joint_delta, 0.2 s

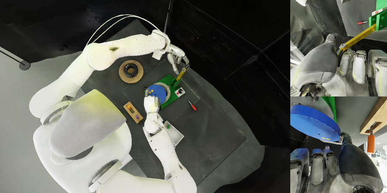R joints 72 -47 -13 113 -133 -12 -25, 385 23 119, 37 40 -84, -71 -46 -53, 66, tips -59 -57 201, -56 -136 201, -27 -77 97, -7 -79 92, 11 -87 82. L joints 105 -10 -49 38 -7 30 16, 605 -4 251, -36 -75 -56, 90 -13 -41, 62, tips -56 58 198, -56 132 198, -27 78 99, -5 80 94, 13 85 84. Camera 222 -158 1119, 14 19 -97, 75 -66 -2

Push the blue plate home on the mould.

R505506506478511493517502t500500500 L500500500500500500500502t500501500r500500500
